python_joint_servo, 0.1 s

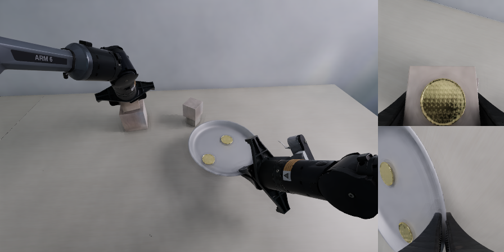R joints 25 83 -17 3 -11 89, 245 -151 67, 55 34 -76, -66 -38 -65, 3. L joints -26 119 -85 45 41 -77, 493 186 115, 59 25 -77, 38 -93 -1, 55. Camera 16 -16 443, 72 1 -69, -1 -100 -2
right.servo_j([0.444, 1.443, -0.299, 0.051, -0.199, 1.550])
right.gripper.move(0.003)
left.servo_j([-0.460, 2.075, -1.476, 0.791, 0.714, -1.340])
left.gripper.move(0.055)

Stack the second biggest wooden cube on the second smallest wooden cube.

right.gripper.move(0.000)
left.servo_j([-0.457, 2.073, -1.475, 0.792, 0.697, -1.338])
left.gripper.move(0.014)
